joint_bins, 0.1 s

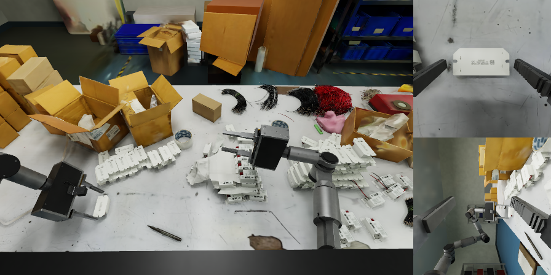R joints 124 -104 -55 -60 59 98 -6, 557 -64 234, 25 97 -1, 1 -1 -100, 76. L joints -93 -66 92 -112 -51 103 65, 434 389 42, 5 -43 -90, -99 -11 -1, 92. Torso joints 647. Base. Head 0 48. Camera 144 1 716, 67 0 -75, -1 -100 0

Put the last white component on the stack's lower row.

128 128 128 128 128 128 128 209 129 127 129 129 130 126 129 255 128 128 128 128 128 128
